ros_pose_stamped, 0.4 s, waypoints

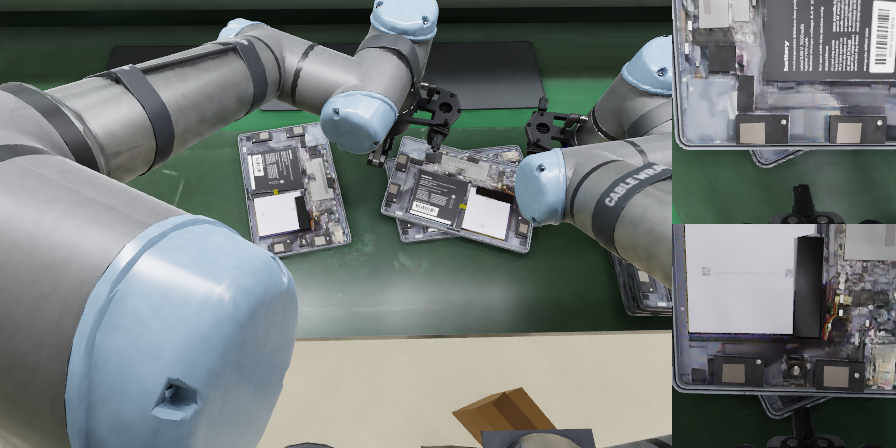R 429 -372 56, 0 0 -100, 95 -30 0, 0. L 516 -96 54, 0 0 -100, -95 30 0, 0. Camera 80 -4 747, 41 -2 -91, -2 -100 1
right_pose: {position: {x: 0.4294, y: -0.3717, z: 0.0559}, orientation: {x: -0.808, y: -0.590, z: 0.000, w: 0.002}}
right_gripper: {position: 0.0000}
left_pose: {position: {x: 0.5164, y: -0.0956, z: 0.0537}, orientation: {x: -0.590, y: 0.808, z: 0.000, w: 0.001}}
left_gripper: {position: 0.0000}

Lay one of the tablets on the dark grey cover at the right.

right_pose: {position: {x: 0.4245, y: -0.3708, z: 0.0529}, orientation: {x: -0.810, y: -0.586, z: 0.000, w: 0.002}}
left_pose: {position: {x: 0.5157, y: -0.0957, z: 0.0498}, orientation: {x: -0.587, y: 0.809, z: 0.000, w: 0.001}}
left_gripper: {position: 0.0002}
